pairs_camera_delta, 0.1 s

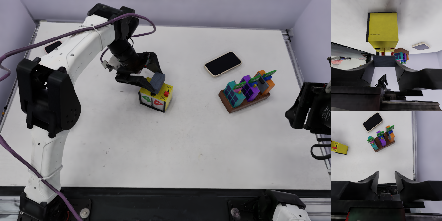R 325 7 504, 4 -33 94, 100 8 -1, 52. L -38 -96 687, 43 55 72, 39 -83 39, 62. Camera 698, 3 -44 -90

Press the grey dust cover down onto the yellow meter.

R: position x=+0 y=+0 z=+0 rotation rx=-0.1 ry=+0.0 rz=+0.0 grip=-1 | L: position x=-2 y=+3 z=+8 rotation rx=-1.3 ry=-0.5 rz=-0.3 grip=-41
